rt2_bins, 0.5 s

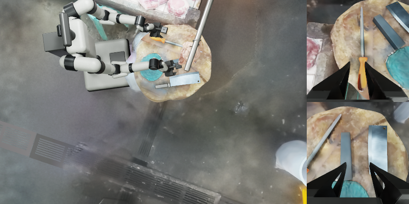R 620 -215 89, 55 5 -83, 7 -100 -2, 61. L 567 38 98, 56 -25 -79, -41 -91 0, 38. Base. Camera 500 -447 2003, -3 1 -100, 99 -13 -3

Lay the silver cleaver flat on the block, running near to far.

0 92 84 130 125 153 121 86 121 136 128 129 129 129 143 128 128 128
